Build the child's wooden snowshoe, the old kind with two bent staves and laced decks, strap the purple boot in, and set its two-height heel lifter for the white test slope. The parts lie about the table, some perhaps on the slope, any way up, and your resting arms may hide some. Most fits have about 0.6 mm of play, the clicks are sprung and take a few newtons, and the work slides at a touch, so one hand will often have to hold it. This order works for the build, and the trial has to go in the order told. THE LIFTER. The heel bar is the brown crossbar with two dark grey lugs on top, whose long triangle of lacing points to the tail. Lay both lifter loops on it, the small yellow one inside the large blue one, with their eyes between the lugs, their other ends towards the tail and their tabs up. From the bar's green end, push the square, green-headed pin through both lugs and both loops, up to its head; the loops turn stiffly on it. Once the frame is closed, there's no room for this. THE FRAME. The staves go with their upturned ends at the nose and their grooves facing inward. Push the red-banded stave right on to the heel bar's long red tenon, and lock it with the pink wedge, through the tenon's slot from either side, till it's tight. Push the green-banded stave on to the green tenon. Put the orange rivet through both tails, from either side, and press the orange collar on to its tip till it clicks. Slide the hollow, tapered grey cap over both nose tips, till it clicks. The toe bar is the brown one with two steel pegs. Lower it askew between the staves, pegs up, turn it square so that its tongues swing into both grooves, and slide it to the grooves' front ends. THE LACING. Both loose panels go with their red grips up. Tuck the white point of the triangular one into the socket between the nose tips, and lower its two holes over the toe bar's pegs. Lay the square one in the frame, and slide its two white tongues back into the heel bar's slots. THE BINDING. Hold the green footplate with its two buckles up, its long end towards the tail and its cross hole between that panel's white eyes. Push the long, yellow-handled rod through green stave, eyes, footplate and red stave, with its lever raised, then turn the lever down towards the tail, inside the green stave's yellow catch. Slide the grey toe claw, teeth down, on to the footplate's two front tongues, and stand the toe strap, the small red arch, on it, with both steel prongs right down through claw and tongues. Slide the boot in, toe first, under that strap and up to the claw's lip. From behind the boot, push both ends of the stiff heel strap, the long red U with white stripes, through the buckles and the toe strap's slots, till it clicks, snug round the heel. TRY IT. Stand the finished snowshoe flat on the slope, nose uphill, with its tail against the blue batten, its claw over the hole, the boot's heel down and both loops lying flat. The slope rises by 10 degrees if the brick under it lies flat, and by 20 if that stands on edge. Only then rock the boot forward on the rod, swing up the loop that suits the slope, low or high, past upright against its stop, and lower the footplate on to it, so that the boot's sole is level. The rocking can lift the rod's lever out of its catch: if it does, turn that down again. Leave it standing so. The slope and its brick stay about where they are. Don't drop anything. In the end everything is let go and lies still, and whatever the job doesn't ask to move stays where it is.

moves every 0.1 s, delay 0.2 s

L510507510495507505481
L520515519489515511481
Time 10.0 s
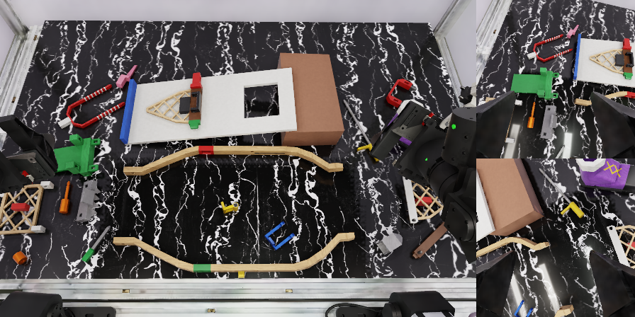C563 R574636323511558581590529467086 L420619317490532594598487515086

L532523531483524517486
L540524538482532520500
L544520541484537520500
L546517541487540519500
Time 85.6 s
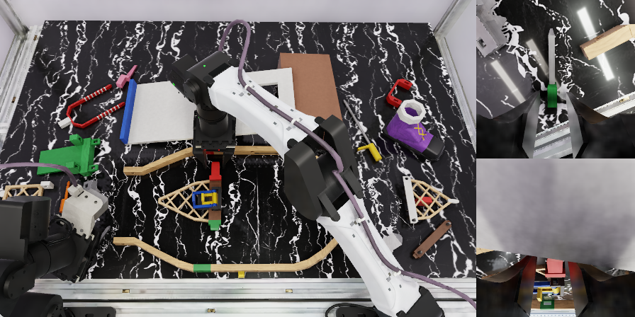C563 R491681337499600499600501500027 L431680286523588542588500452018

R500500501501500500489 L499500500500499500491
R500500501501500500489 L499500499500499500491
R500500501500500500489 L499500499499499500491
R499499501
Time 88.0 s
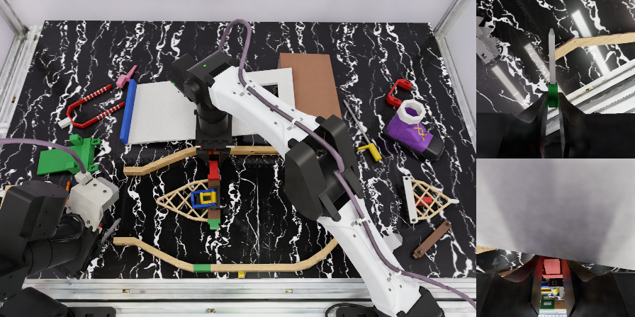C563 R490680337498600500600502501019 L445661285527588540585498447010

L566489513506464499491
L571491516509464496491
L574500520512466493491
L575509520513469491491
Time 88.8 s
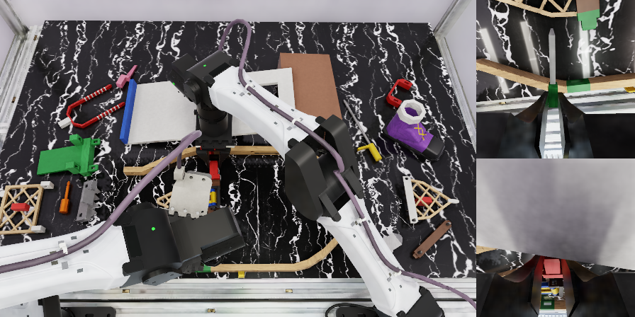C563 R490680337498600500600502501019 L481668285500591542599506487010

L529508513510492490491
L523495512510495491491
L517488511509497492491
L513487509509498494491
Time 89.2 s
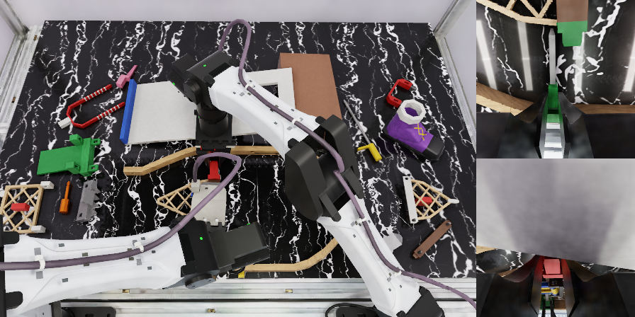C563 R490680337498600500600502501019 L488680286497590544600504498010

L513487509509499494491
L512487509509499495491
L512488508508499495491
R499501501 L510489509507499495491
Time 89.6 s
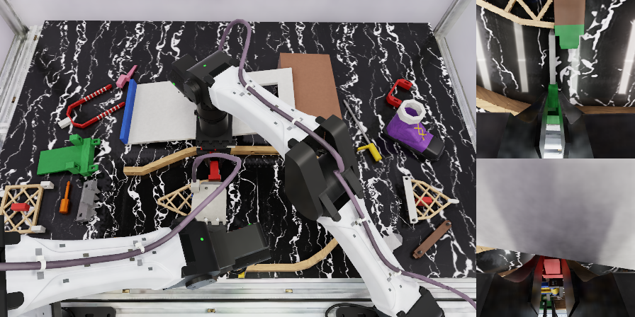C563 R491680337499600500600501501019 L489679286497589546600503500010

R498501501 L509490509505499496491
R497502500 L507491507504500496491
R496501500 L506494503501500497491
R497500500 L498500498
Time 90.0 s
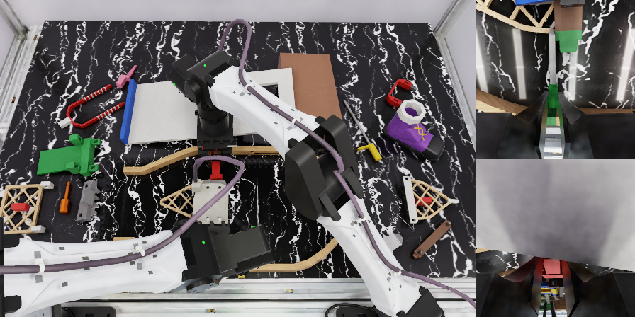C563 R491680337500600500600500502019 L492677289500586552600499501010

R498500500 L491505495497501504491
L490507494497501504491
L490507495497501504491
L490507495497501504491
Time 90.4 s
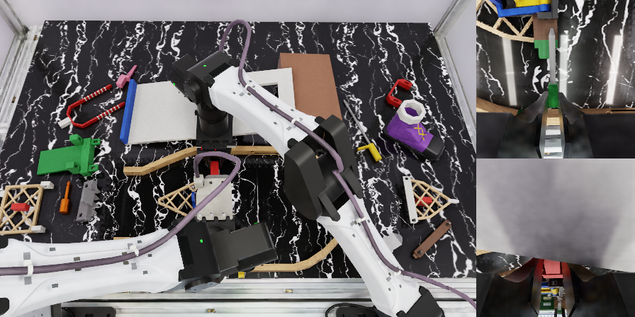C563 R491681337499600499600501500019 L494675290504585553600495501010

L490507495497501504491
L492507495497500504491
L494505496497500503491
L497503497
L499503499
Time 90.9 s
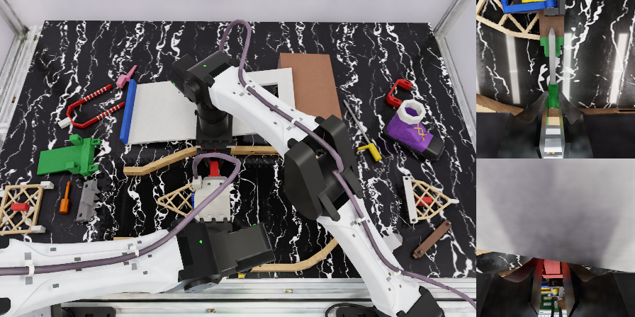C563 R491681337499600499600501500019 L492676289501585552600498501010

L500502499
hold
hold
hold
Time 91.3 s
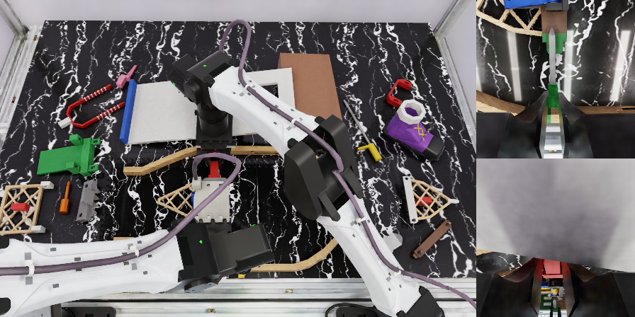C563 R491681337499600499600501500019 L492676288501586551600499501010

R500501500 L501502504
R499501500 L501503506
L502502507
L504501509501500500491
R499501501 L506501511
